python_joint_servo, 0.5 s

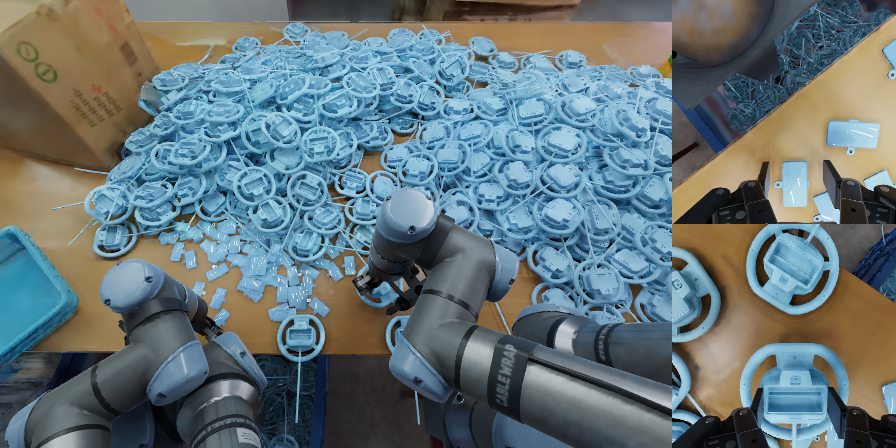R joints -30 -75 -141 -54 90 207, 272 -107 75, 0 0 -100, -53 85 0, 58. L joints -56 -40 -162 -68 90 -108, 189 271 20, 0 0 -100, 62 79 0, 52. Camera 60 -13 762, 46 0 -89, 0 -100 0
right.servo_j([-0.531, -1.314, -2.456, -0.942, 1.569, 3.614])
right.gripper.move(0.058)
left.servo_j([-0.981, -0.705, -2.828, -1.180, 1.569, -1.893])
left.gripper.move(0.052)

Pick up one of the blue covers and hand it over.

right.servo_j([-0.529, -1.311, -2.452, -0.948, 1.569, 3.615])
right.gripper.move(0.018)
left.servo_j([-0.983, -0.706, -2.828, -1.179, 1.569, -1.896])
left.gripper.move(0.031)
